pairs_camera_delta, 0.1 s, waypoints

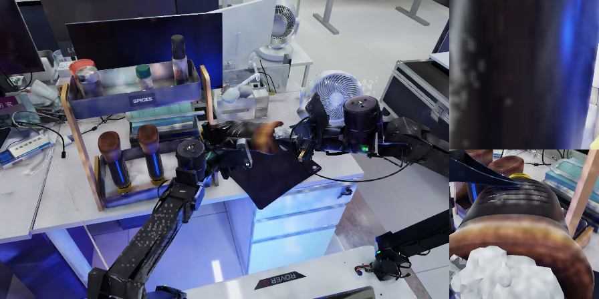R 143 -32 735, -82 -9 57, 50 -59 63, 44. L 17 -34 819, 54 -58 62, 29 81 51, 56. Camera 867, 0 -73 -69

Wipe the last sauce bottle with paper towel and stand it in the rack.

R: position x=+23 y=+4 z=-11 rotation rx=-0.5 ry=+0.4 rz=-0.3 grip=-44 | L: position x=-1 y=+0 z=+0 rotation rx=-0.1 ry=+0.1 rz=+0.0 grip=-40
